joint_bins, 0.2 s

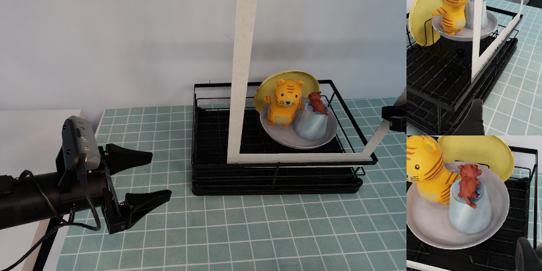R joints -8 65 -50 34 32 -42, 338 -297 271, 79 16 -59, 19 -98 -1, 23. L joints 6 59 -34 -79 63 104, 230 126 252, 42 -83 -36, -89 -46 2, 73. Camera 19 34 577, 67 3 -74, 0 -100 -4

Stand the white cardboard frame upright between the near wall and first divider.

127 128 142 148 116 105 0 128 128 128 128 128 128 190
